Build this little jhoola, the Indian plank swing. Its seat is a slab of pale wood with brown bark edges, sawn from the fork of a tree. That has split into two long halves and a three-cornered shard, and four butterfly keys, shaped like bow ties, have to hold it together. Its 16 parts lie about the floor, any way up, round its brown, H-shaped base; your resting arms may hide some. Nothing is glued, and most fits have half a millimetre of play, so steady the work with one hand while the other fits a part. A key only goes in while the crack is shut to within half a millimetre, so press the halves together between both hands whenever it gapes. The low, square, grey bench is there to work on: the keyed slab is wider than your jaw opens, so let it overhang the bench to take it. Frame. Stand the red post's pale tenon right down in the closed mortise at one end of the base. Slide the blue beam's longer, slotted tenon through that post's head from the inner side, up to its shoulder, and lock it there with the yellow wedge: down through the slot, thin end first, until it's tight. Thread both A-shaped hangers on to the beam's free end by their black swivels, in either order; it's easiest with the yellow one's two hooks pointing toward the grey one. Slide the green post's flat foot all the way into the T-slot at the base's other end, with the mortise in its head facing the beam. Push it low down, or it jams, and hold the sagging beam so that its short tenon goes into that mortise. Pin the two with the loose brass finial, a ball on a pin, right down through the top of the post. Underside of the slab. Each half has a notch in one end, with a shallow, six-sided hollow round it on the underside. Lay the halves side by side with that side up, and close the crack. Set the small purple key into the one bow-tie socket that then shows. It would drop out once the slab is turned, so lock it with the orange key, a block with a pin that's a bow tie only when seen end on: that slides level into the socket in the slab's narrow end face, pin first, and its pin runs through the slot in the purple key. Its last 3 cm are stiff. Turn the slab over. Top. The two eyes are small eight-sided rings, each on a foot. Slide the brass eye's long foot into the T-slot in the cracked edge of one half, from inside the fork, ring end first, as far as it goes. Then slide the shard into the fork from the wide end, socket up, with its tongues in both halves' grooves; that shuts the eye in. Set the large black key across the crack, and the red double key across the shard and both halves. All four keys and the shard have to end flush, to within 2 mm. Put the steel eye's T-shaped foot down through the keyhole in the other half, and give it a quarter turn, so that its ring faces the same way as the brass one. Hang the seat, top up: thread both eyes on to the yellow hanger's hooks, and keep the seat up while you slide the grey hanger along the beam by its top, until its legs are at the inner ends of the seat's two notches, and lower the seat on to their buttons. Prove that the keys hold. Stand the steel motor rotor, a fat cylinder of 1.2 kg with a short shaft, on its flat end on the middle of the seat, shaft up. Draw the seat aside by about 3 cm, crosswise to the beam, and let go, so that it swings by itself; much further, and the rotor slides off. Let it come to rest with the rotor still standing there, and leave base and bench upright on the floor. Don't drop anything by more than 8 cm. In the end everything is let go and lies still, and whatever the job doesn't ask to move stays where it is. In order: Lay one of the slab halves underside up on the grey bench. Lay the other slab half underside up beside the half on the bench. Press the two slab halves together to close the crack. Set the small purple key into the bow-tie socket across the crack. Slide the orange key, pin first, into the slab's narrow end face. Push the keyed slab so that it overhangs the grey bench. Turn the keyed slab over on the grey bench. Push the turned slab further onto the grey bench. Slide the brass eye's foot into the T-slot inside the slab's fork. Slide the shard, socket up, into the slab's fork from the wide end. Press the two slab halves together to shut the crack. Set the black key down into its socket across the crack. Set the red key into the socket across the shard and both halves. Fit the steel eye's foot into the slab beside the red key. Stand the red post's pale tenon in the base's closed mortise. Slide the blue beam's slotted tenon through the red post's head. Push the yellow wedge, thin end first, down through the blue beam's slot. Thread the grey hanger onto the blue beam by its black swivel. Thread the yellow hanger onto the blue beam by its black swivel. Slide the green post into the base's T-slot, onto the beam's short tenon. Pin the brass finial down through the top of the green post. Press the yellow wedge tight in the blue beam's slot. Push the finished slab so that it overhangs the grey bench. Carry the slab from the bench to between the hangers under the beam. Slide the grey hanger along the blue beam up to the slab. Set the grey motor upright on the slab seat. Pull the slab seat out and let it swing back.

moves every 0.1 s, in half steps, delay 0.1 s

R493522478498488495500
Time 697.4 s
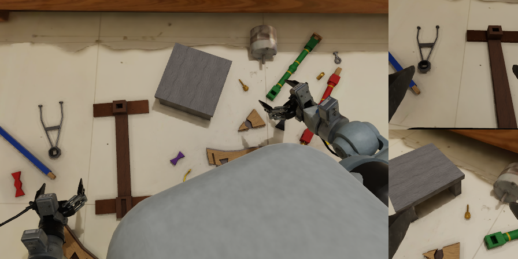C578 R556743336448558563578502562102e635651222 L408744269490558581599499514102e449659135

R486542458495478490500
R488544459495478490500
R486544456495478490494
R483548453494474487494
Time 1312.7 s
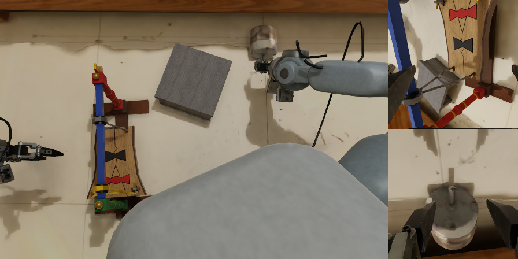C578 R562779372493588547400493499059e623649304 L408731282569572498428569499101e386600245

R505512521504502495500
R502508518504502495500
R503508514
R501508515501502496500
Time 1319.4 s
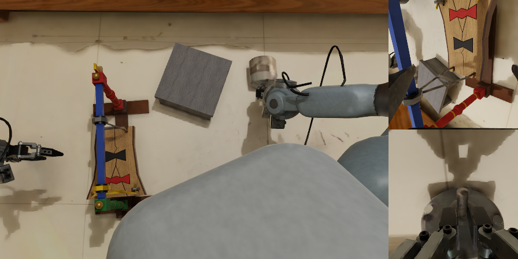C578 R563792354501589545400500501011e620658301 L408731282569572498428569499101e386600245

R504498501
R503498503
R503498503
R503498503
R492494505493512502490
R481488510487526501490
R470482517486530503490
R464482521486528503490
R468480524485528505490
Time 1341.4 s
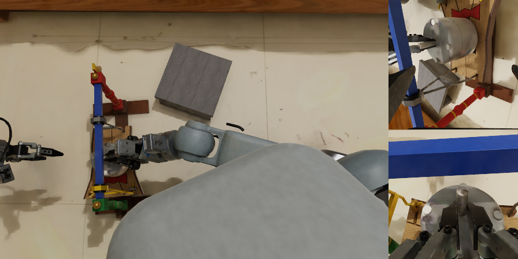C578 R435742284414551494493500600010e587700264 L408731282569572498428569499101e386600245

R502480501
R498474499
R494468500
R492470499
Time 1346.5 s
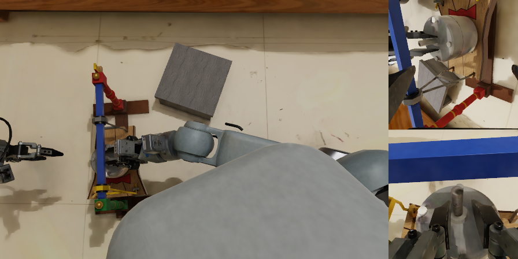C578 R434743284414551494493499600027e586699265 L408731282569572498428569499101e386600245

hold
hold
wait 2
R525484501
R550470504
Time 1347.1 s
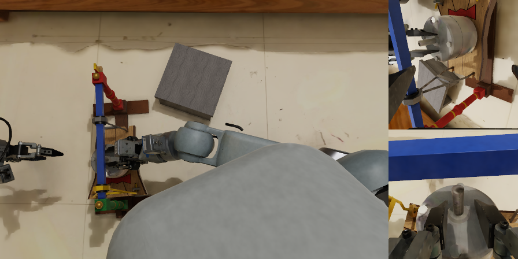C578 R435743284414551494493499600031e588699265 L408731282569572498428569499101e386600245

R562472506511496504500
R558480505522492508500
R546500502530490511505
R534508500532490512505
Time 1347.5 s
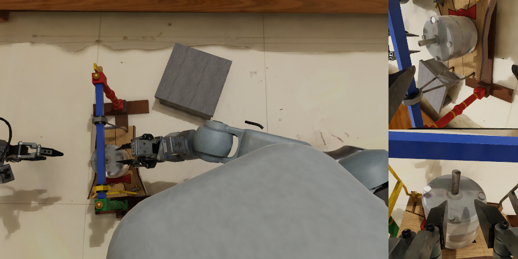C578 R446738285412548497490487599032e599694266 L408731282569572498428569499101e386600245

R531516497533490510506
R533520497533490510500
R531520497533490510500
R532522499533490510500
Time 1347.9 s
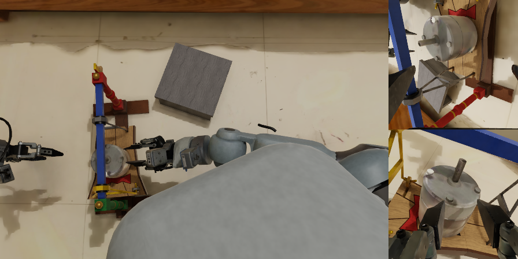C578 R452740286408540501485462591038e607690267 L408731282569572498428569499101e386600245

R530522499533490510500
R532524501533490508500
R526526499533490510505
R523528500533490510505
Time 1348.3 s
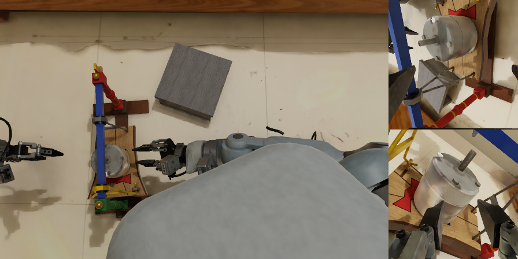C578 R457743286405531504483439577039e611687267 L408731282569572498428569499101e386600245

R520534499533490510505
R517536500533490510500
R510540502533490510500
R504540501533490510500
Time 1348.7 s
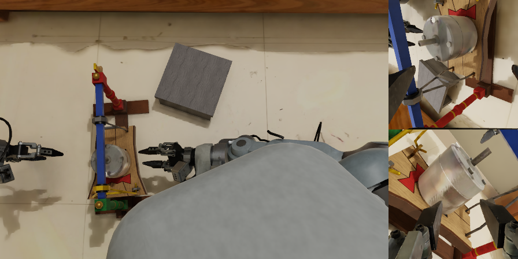C578 R461749285403522503484421559044e611687268 L408731282569572498428569499101e386600245

R501542503534490511500
R501544503534490511500
R501546503533492510500
R501546503533492510500
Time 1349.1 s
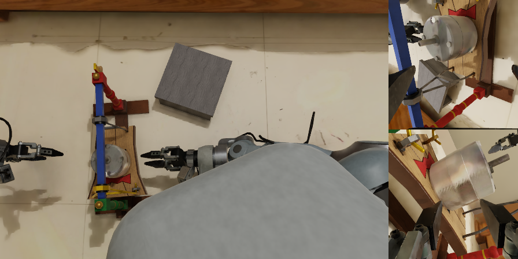C578 R461756284401513500488407536044e605690270 L408731282569572498428569499101e386600245

R500532504519494505500
R500528506518496504500
R499522504523494507500
R497528501521494506500
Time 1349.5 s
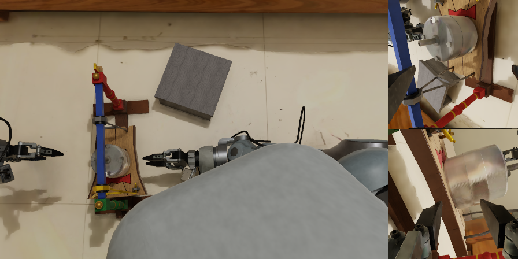C578 R461762284400507497492402519044e600693271 L408731282569572498428569499101e386600245

R500518506512498502500
R498514506508498501500
R497512503511498504500
R496514505513498505500
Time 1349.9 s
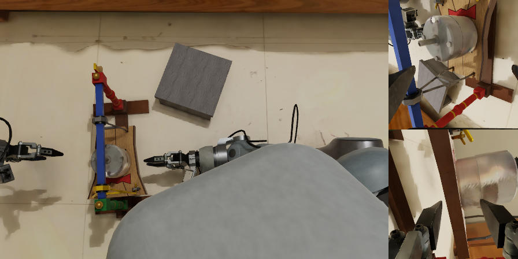C578 R462766284400505494494401509044e596694273 L408731282569572498428569499101e386600245

R499516504514496503500
R499516504514496503500
R498510506509498503500
R497506503
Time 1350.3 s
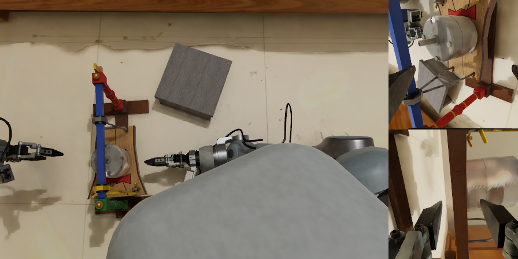C578 R461768284400503492497400501044e592696274 L408731282569572498428569499101e386600245

R498502506
R496498505
R497496503
R497496503
R497498503
hold
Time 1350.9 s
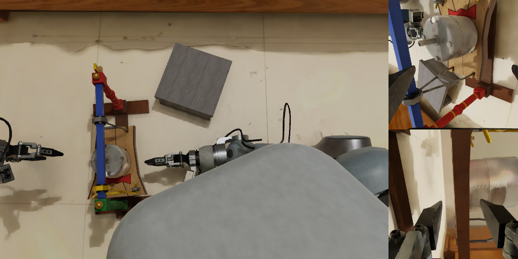C578 R461769284400502492498400500044e591696274 L408731282569572498428569499101e386600245

hold
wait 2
R486500497501500498500
R470498495501500496500
R463494495
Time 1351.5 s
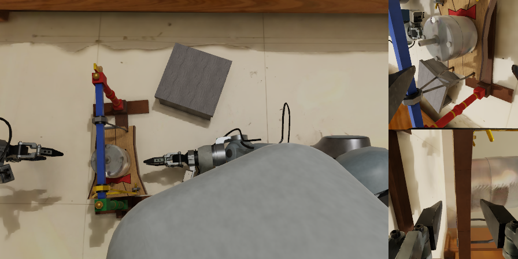C578 R460769284400504492496400499044e590696274 L408731282569572498428569499101e386600245

R467492496
R475498499
R477502500
R485502501501500498486
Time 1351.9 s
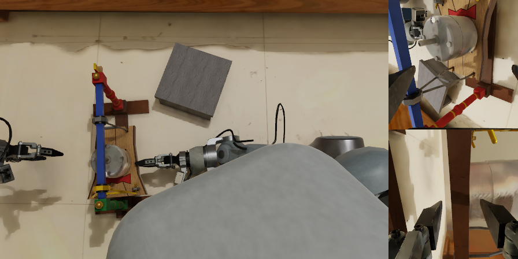C578 R454768283400504492496400499044e587697274 L408731282569572498428569499101e386600245

R495502502501500498486
R499500502500500500490
hold
hold
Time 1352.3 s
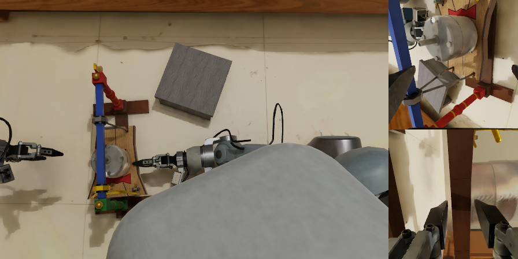C578 R452769283400504492496400498031e586698274 L408731282569572498428569499101e386600245

hold
hold
R501500503500500500484
R502500501500500500484
R500500500500500500489
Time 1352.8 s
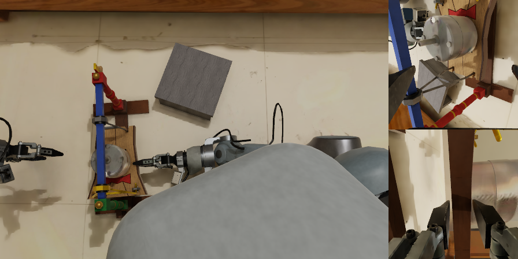C578 R452769283400504492496400498024e586698274 L408731282569572498428569499101e386600245

hold
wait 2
R500500500500500500504
hold
hold
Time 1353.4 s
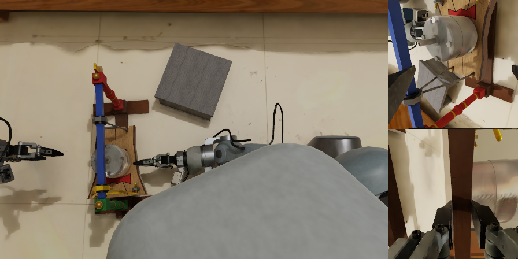C578 R452769283400504492496400498020e586698274 L408731282569572498428569499101e386600245

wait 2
R502500501
R506498500499500497500
R510498502500500494500
R513496500501500492500
R515494499502500490500
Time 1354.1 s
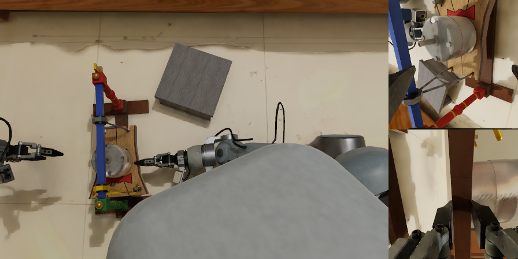C578 R453768283401507491493400498020e589697275 L408731282569572498428569499101e386600245

R519492501500502489500
R513494500500502494500
R511496500500500494500
R513496500501500492500
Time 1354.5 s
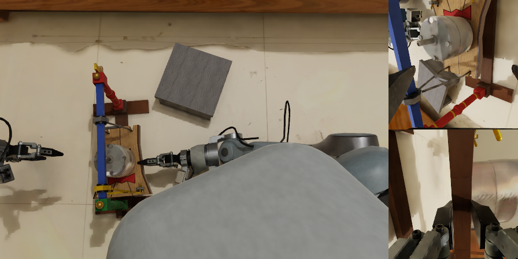C578 R456767283401513492487401498020e594694275 L408731282569572498428569499101e386600245

R514494503500500494500
R513494500500500494500
R511494500501500492500
R511494500500500494500
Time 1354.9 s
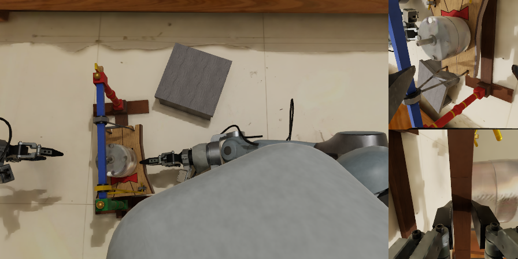C578 R458766283402519492482402497020e598692276 L408731282569572498428569499101e386600245

R508496501
R504498501
hold
hold
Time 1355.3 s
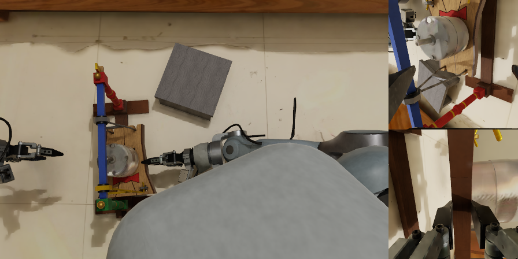C578 R459766284402521492480402497020e600691276 L408731282569572498428569499101e386600245

hold
R502502501
R502506501
R500508500501502498540
R500512500501502498540
R522504499500500500537
R538498501500500500518
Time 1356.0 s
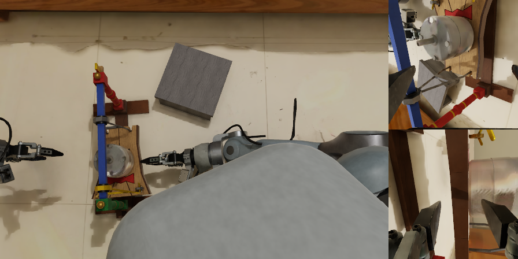C578 R460767284402521493479402497053e601691276 L408731282569572498428569499101e386600245

R544500502501500498507
R522498498
R515496499
R519496501
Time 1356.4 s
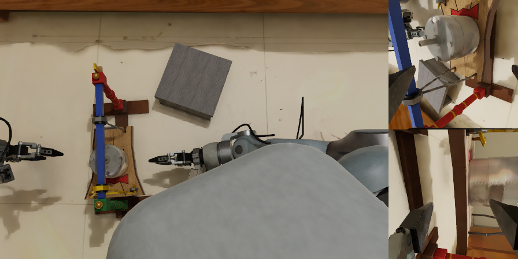C578 R467766284403521493479402497065e605688276 L408731282569572498428569499101e386600245

R523500502
R517500500
R515498501
R515498501
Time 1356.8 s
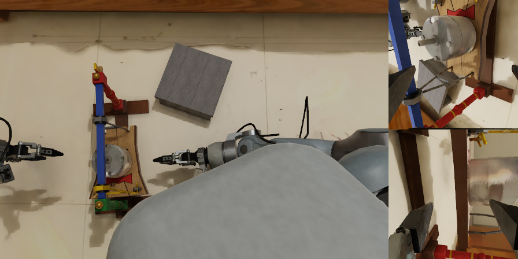C578 R470766284403521493479402497065e607687276 L408731282569572498428569499101e386600245

R515498501
R513498500
R506500500
hold
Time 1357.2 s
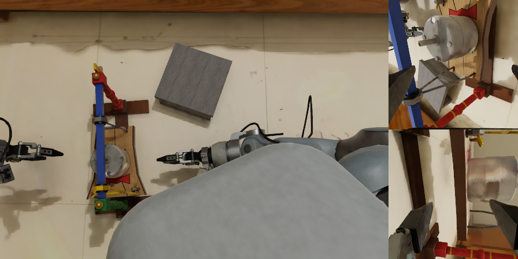C578 R473766285403521493479402497065e609686276 L408731282569572498428569499101e386600245

hold
hold
hold
hold
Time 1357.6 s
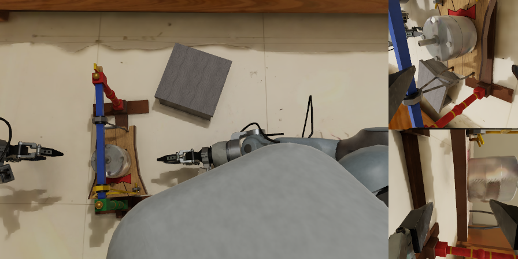C578 R473765285403521493479402497065e609685276 L408731282569572498428569499101e386600245

hold
hold
hold
hold
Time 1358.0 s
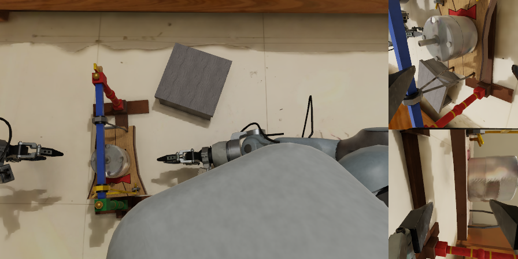C578 R473766285403521493479402497065e609685276 L408731282569572498428569499101e386600245

hold
hold
hold
hold
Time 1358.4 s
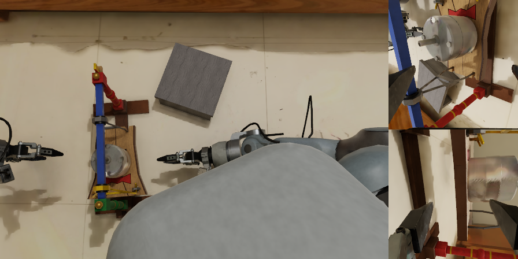C578 R473766285403521493479402497065e609686276 L408731282569572498428569499101e386600245

hold
hold
hold
hold
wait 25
done
